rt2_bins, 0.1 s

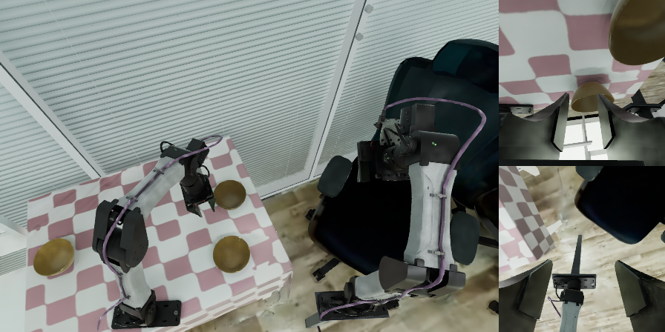R 278 -357 296, 45 0 -89, -1 -100 -1, 87. L 287 132 108, -5 -15 -99, 31 -94 13, 39. Camera -99 1 953, 55 -2 -84, -4 -100 -1

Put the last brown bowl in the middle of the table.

0 128 128 128 128 128 128 0 106 127 124 126 126 123 137
